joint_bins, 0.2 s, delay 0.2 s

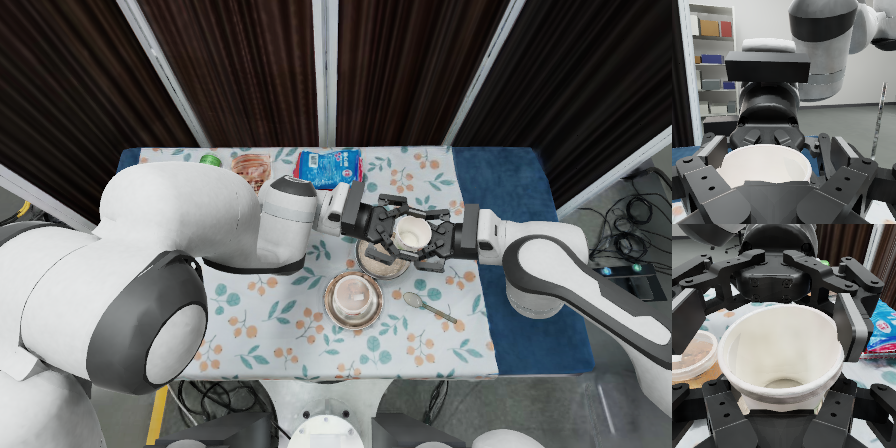R joints 81 -75 -110 -143 -16 147 -141, 472 -195 118, 19 89 -42, 98 -21 0, 59. L joints -11 38 -14 -113 -92 102 105, 457 -212 175, -25 -97 -2, -97 25 1, 85. Camera 185 -35 882, 39 -1 -92, 1 -100 2

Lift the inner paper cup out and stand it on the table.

128 128 128 128 128 128 128 177 127 128 129 128 127 128 128 255
